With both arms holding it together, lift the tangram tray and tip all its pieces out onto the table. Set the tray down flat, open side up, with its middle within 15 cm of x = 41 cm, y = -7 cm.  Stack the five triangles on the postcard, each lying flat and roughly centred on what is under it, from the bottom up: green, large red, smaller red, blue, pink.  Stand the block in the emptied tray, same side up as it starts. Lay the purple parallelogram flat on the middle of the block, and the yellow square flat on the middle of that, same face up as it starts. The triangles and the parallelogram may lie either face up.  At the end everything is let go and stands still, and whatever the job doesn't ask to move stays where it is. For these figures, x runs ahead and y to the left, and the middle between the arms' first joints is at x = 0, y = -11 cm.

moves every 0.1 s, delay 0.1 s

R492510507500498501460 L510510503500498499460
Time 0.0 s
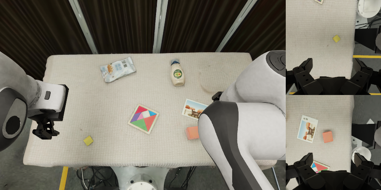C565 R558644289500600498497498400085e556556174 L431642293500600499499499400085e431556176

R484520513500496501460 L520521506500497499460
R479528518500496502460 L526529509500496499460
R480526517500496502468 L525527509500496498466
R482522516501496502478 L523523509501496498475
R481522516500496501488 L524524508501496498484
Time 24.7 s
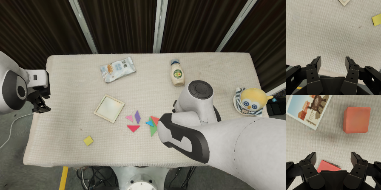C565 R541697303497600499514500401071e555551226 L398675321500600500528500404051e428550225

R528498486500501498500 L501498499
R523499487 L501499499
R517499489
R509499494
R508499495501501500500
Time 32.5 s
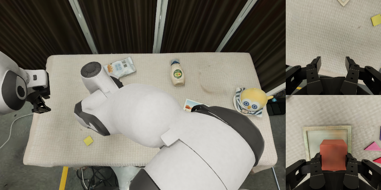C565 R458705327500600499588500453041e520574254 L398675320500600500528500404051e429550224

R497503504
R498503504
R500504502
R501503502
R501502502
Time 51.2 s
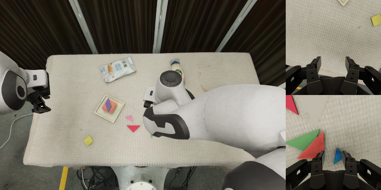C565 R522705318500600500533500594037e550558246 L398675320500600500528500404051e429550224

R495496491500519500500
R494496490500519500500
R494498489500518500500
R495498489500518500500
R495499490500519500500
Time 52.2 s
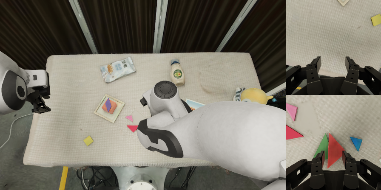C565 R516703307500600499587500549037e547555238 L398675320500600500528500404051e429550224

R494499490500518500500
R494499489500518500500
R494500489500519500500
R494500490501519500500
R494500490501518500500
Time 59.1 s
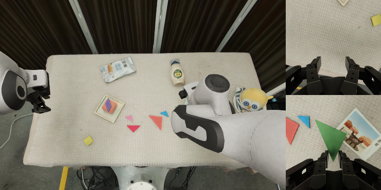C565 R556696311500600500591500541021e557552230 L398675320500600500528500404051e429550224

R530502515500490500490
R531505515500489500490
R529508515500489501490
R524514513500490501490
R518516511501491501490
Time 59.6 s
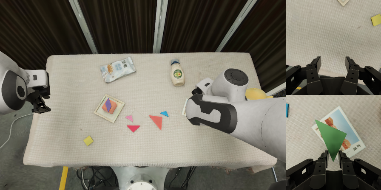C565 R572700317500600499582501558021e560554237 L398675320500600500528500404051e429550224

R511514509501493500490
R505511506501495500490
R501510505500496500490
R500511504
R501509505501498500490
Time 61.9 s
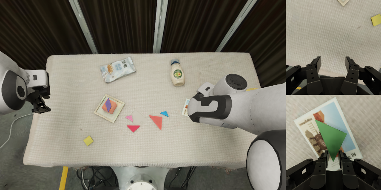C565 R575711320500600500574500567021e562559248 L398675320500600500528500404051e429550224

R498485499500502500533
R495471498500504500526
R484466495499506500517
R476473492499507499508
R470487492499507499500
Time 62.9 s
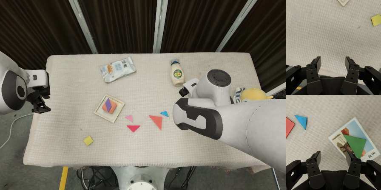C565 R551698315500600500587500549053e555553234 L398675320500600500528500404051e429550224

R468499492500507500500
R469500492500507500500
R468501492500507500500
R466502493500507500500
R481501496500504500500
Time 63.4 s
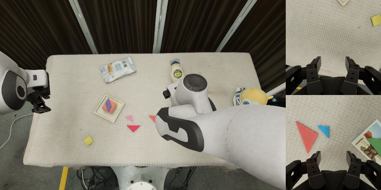C565 R533698311499600500593501537053e552553233 L398675320500600500528500404051e429550224

R485503497500504499500
R486504497500505499500
R479505496500504499500
R487502498
R495503500501501500500
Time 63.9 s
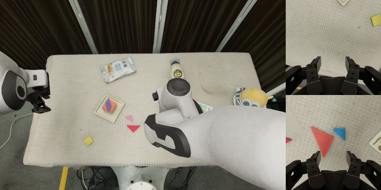C565 R524700309500600499595500530053e549554235 L398675320500600500528500404051e429550224

R495504499500502500500
R492506497
R492504499500502500500
R494502500
R495503499
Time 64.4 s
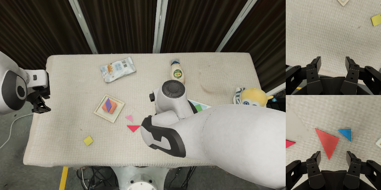C565 R521702308499600500596501527053e548554237 L398675320500600500528500404051e429550224

R494503499500501499500
R494503500500502499500
R497502500
hold
R502499501
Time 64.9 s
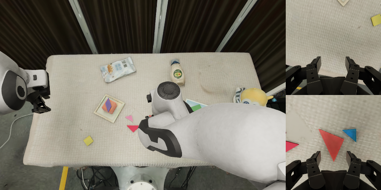C565 R519704308500600499597500525053e547555238 L398675320500600500528500404051e429550224

R502499500
R502499500
hold
hold
hold
hold
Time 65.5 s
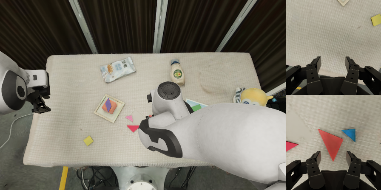C565 R519704308500600499597500525053e547555239 L398675320500600500528500404051e429550224

hold
R500507500
R499512501
R499515502
R499510502
R499506502
R499507501
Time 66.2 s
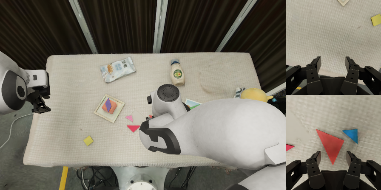C565 R519708308500600499597500525053e546557242 L398675320500600500528500404051e429550224

R499509501
R499507501
R499504501
R499504501
R499505501
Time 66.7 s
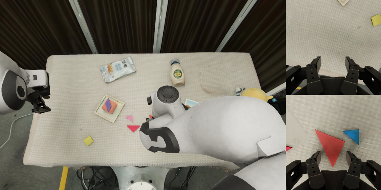C565 R519711308500600499597500525053e545558244 L398675320500600500528500404051e429550224

R499505501
R498503501501500500460
R499502501501500500460
R499501500500500500460
R500501500500500500460
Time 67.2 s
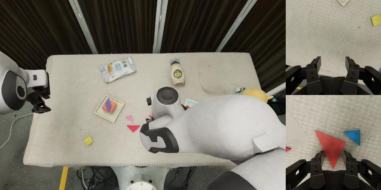C565 R519712308500600500597500525036e545559245 L398675320500600500528500404051e429550224

R500501500500500500464
R500501500500500500464
R501488501500498500464
R503475501500496500490
R512467503500495500490
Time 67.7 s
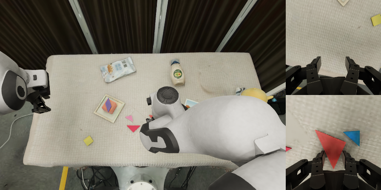C565 R520708309500600501596500528036e546557243 L398675320500600500528500404051e429550224

R519470503499494500490
R526483506499494501490
R528488507499494501490
R531492508500494500490
R532493508500494500490
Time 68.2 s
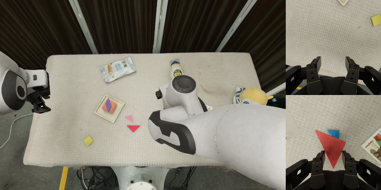C565 R533698312500600500592500539036e551553234 L398675320500600500528500404051e429550224

R531496509500493500490
R532498509499493500490
R531500510500494500490
R531500510500494501490
R531501510500494501490
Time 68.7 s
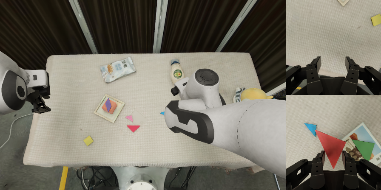C565 R550697317500600500587500550036e555553235 L398675320500600500528500404051e429550224

R531501510500494501490
R531503510499494500490
R530505509499494500490
R527509509500494500490
R522511507500495500490
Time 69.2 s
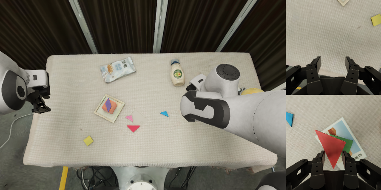C565 R567700322500600500581500559035e559555240 L398675320500600500528500404051e429550224

R516511506500496500490
R508510504500497501490
R504510503501497501490
R502511501
R501509502
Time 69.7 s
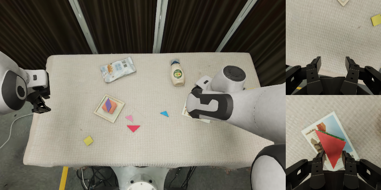C565 R572706323500600500577500563035e561558246 L398675320500600500528500404051e429550224

R501507502500499500490
R501506502
R501505501500499500490
R501505501
R501505501
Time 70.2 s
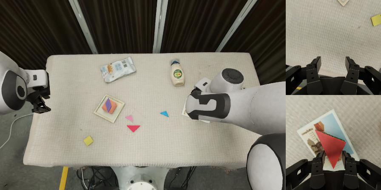C565 R572709323500600500577500564035e562560249 L398675320500600500528500404051e429550224

R500504501
hold
hold
hold
hold
R500499501500499500514
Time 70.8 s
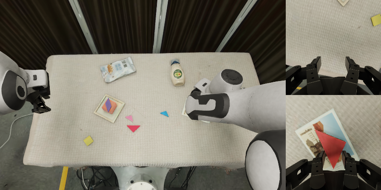C565 R572710323500600500577500564035e562560249 L398675320500600500528500404051e429550224

R500499500500499500512
R496486499500498500512
R492472497500495500506
R481470494500493500500
R473480491500492500500
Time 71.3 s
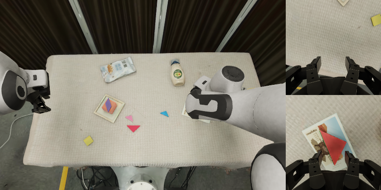C565 R569701323500600500572500569047e560557244 L398675320500600500528500404051e429550224

R467494490500491500500
R467495491500491500500
R469495491500491500500
R468497490500491500500
R467499490500491500500
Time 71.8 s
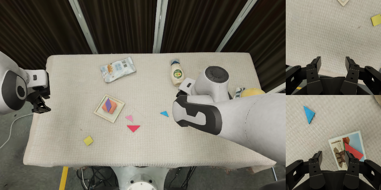C565 R551698318500600500559500581047e556554237 L398675320500600500528500404051e429550224

R467500491500491500500
R468500491500492500500
R468500491500492500500
R468499491500491500500
R467499491500491500500
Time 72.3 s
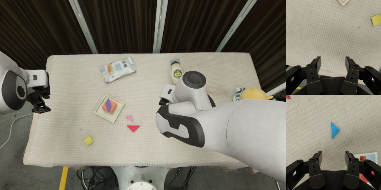C565 R534698313500600500544500590047e552553235 L398675320500600500528500404051e429550224

R468499491500492500500
R468499491500492500500
R468499491500491500500
R467500491500491500500
R467500492500492500500
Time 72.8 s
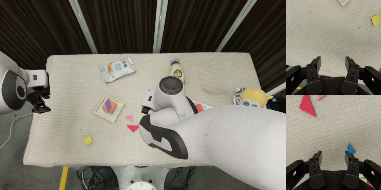C565 R516698309500600500529500596047e548554234 L398675320500600500528500404051e429550224

R467501492500492500500
R467502492500492500500
R468502492500492499500
R482502496500495499500
R484502497500496500500
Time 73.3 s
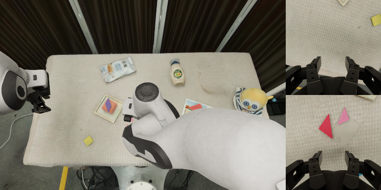C565 R500699304500600500515500599047e545554235 L398675320500600500528500404051e429550224

R484503496500495500500
R478504494500494500500
R486503497500497500500
R493504500500498500500
R493505500500497500500
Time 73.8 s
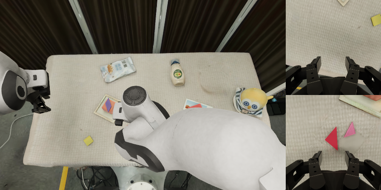C565 R494700303500600500508500600047e543556237 L398675320500600500528500404051e429550224

R490505498
R491504498500498500500
R493503499
R493504498500498500500
R492504498
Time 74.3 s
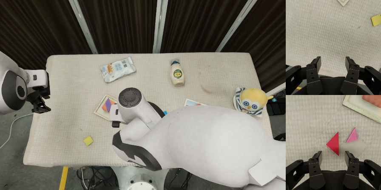C565 R490702302500600500504500600047e541557240 L398675320500600500528500404051e429550224

R493503498500498500500
R496502500
hold
hold
hold
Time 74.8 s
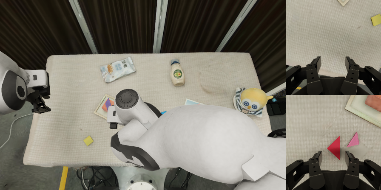C565 R488703301500600500502500600047e540558241 L398675320500600500528500404051e429550224

R499508499
R498514499
R497517499
R498512500
R499507501
R499506500
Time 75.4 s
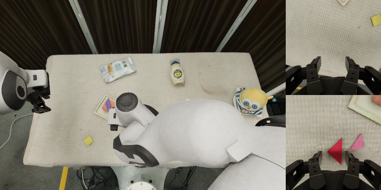C565 R487709301500600500502500600047e539560246 L398675320500600500528500404051e429550224

R499508500
R499506500
R499504501
R499503501
R500504500
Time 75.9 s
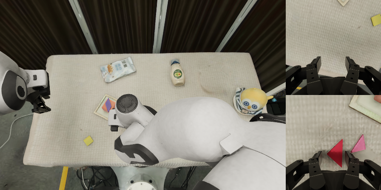C565 R487711301500600500502500600047e538562247 L398675320500600500528500404051e429550224

R500504500
R499502501500500500460
R499500500500500500460
R499500500500500500460
R500500499500500500466
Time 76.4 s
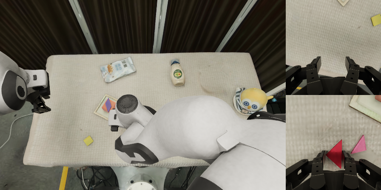C565 R487712301500600500502500600031e538562248 L398675320500600500528500404051e429550224

R500500499500500500469
R500500499500500500469
R502488500500501500469
R504475501500503500490
R513468503500504500490
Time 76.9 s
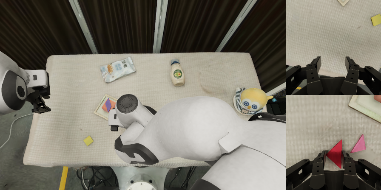C565 R488708301500600500504500600031e539560246 L398675320500600500528500404051e429550224

R521473504500504500490
R528485506499504500490
R529490508499504500490
R530492508500504500490
R531494508500504501490
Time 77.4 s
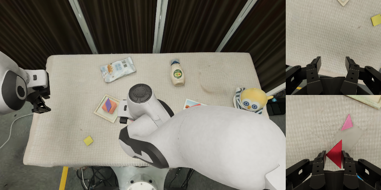C565 R501699305501600500513500599031e545555237 L398675320500600500528500404051e429550224

R532497507500504501490
R531499510500504501490
R531500509501504500490
R531499509501504500490
R531499508500504500490
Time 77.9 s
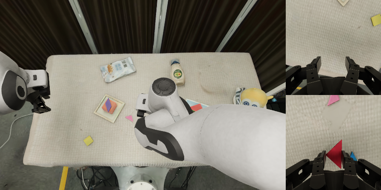C565 R518699309500600500521500598031e549554235 L398675320500600500528500404051e429550224

R531499509500504500490
R531499509500504500490
R531499509500504500490
R531499509500504501490
R531499510500504501490
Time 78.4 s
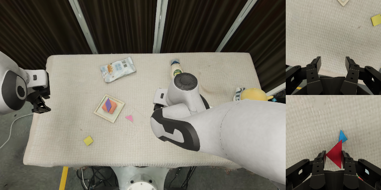C565 R535699314500600500529500596031e553554236 L398675320500600500528500404051e429550224

R531499510500504500490
R531500510500504500490
R531500509500504500490
R532501510500504500490
R531502510500504500490
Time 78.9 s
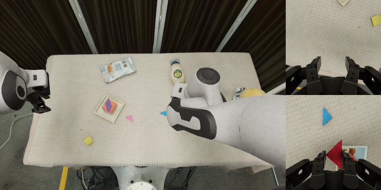C565 R552699319500600500537500593031e557554238 L398675320500600500528500404051e429550224

R530504510500504500490
R528507509500503500490
R523508508500502500490
R517507507500502500490
R511509504500502500490
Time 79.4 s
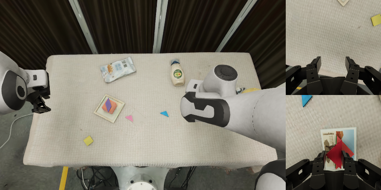C565 R565702322500600500543500590031e561557242 L398675320500600500528500404051e429550224

R507510503
R504511502501501500490
R504508503
R504506502
R504506502500501500490
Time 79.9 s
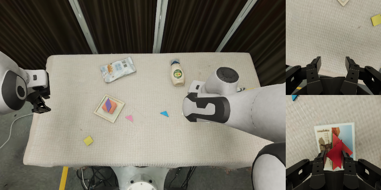C565 R567707323500600500545500589031e562559246 L398675320500600500528500404051e429550224

R503505502
R502505502
R501505502
R501504502
R501501502
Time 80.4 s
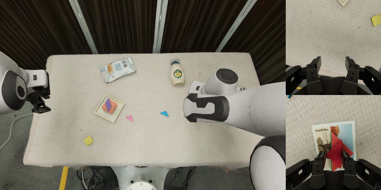C565 R568709323500600500546500589031e562560248 L398675320500600500528500404051e429550224

hold
hold
hold
R501500501500500500514
R501499500500500500512
R497487500500500500512
